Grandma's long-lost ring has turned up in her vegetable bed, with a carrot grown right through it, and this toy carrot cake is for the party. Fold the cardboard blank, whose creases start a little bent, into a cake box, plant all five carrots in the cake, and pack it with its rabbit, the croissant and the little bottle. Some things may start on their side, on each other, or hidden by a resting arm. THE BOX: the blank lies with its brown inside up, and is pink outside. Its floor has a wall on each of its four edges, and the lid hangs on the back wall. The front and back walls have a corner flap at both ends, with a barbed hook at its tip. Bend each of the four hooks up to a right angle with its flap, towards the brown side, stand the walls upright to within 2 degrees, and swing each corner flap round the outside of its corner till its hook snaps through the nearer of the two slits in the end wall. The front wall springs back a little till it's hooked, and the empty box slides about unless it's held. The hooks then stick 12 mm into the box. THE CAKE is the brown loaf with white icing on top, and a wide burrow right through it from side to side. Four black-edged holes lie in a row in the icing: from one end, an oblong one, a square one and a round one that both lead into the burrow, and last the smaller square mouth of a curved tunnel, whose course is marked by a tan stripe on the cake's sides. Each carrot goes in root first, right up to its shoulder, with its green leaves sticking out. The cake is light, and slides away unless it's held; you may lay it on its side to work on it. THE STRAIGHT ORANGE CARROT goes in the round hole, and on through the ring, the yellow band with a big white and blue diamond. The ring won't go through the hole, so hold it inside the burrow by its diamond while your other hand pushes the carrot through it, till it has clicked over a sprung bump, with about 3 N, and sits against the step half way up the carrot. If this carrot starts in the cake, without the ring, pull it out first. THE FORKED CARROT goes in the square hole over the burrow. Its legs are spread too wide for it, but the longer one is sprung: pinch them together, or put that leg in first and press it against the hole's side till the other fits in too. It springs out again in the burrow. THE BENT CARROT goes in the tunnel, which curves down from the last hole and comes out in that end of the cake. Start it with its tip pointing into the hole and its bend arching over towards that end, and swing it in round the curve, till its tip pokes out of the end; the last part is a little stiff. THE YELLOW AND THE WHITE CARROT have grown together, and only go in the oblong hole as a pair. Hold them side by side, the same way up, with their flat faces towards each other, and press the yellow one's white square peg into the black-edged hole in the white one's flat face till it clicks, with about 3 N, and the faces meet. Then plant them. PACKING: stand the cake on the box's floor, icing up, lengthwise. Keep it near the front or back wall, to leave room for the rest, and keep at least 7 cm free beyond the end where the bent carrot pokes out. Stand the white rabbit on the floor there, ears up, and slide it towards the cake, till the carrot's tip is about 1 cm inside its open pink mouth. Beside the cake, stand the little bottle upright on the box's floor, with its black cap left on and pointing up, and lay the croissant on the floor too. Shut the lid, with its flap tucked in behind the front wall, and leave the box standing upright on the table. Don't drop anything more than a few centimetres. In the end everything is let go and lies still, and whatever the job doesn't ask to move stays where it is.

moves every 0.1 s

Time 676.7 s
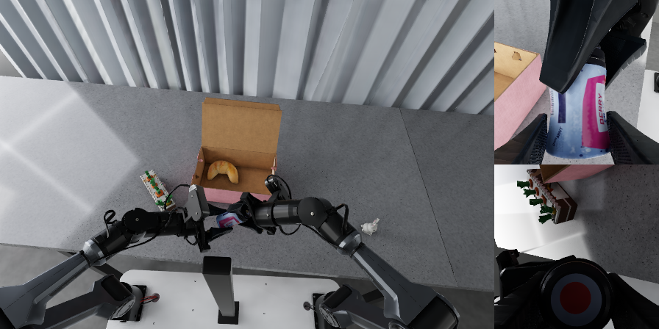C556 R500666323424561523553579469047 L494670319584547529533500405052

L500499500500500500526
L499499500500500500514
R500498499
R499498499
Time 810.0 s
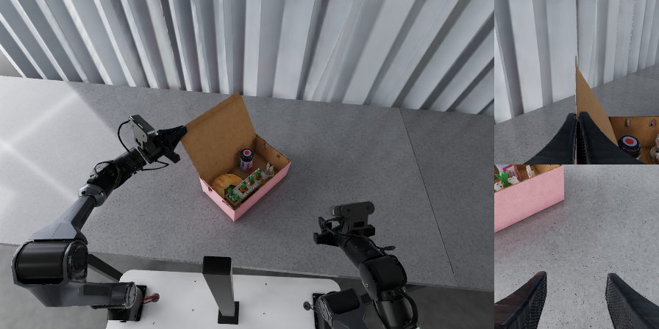C556 R562664321487565575599500517046 L461648379568501573573500432002

L502496498
L502496498
L502496498
L502496498
L502496498
L502496498
L502496498
L503496498505501503499
L503496497507500507499
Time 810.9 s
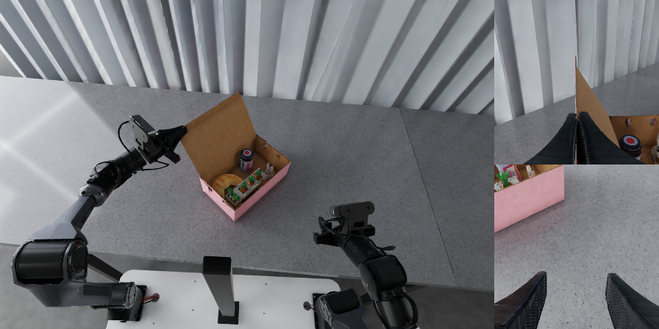C556 R562664321487565575599500517046 L461648379568501573573503432002

L505496495513500514499
L507496494518500519499
L508497492522500523499
L508497491523499524499
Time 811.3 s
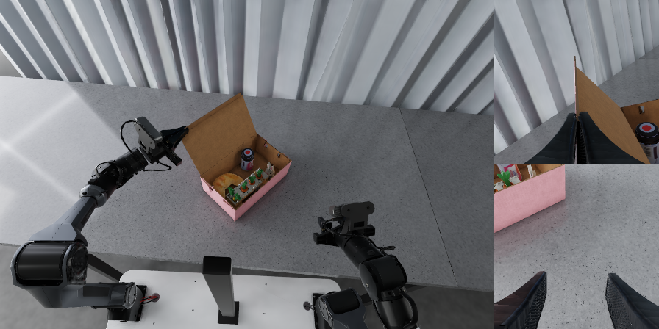C556 R562664321487565575599500517046 L462647379569501573569531435002

L507498490523499525499
L507499490523499525499
L508500490523499524499
L508500490523500524499
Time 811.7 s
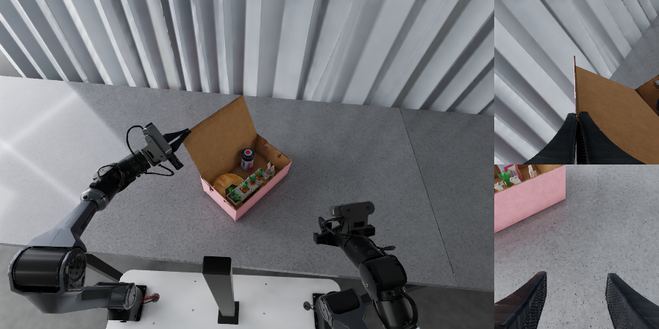C556 R562664321487565575599500517046 L464647377568500573556564448002

L509500490523500525499
L509499489524500526499
L510500488524500526499
L511500488524501525499
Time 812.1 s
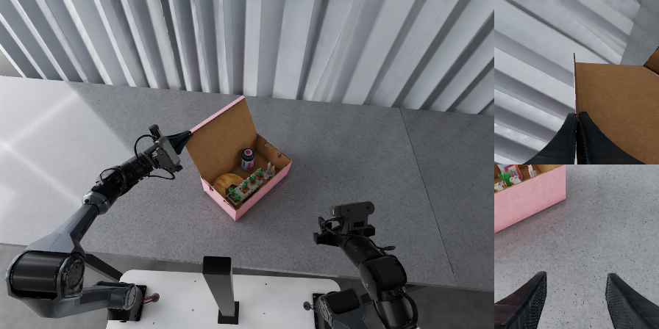C556 R562664321487565575599500517046 L465648376567501574535588468002

L511500487524502525499
L511500487524502525499
L508501489521501522499
L505504493518500519499
